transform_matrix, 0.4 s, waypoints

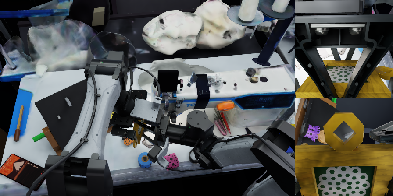R 266 84 158, 39 92 -9, -5 12 99, 84. L 264 91 194, -2 -35 -94, -92 38 -12, 98. Camera -95 109 820, 58 -7 -81, -13 -99 0
right matrix: -0.921 -0.049 0.385 0.266 0.377 0.122 0.918 0.084 -0.092 0.991 -0.094 0.158; gripper: 0.084
left matrix: -0.393 -0.919 -0.019 0.264 -0.860 0.375 -0.345 0.091 0.325 -0.119 -0.938 0.194; gripper: 0.098

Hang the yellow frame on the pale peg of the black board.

right matrix: -0.920 -0.067 0.386 0.266 0.377 0.118 0.919 0.084 -0.107 0.991 -0.084 0.161; gripper: 0.070
left matrix: -0.391 -0.920 -0.025 0.265 -0.861 0.375 -0.343 0.106 0.325 -0.113 -0.939 0.238
